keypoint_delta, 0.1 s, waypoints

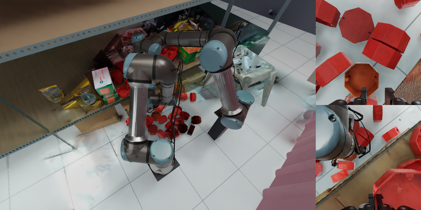R -123 784 833, 0 100 0, -99 0 11, 5. L -52 1092 725, 0 100 0, -96 0 29, 29. Camera 1279, 0 82 57, 100 0 0

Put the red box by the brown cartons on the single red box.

R442504498495500501505500499 L498550518496500502504500498
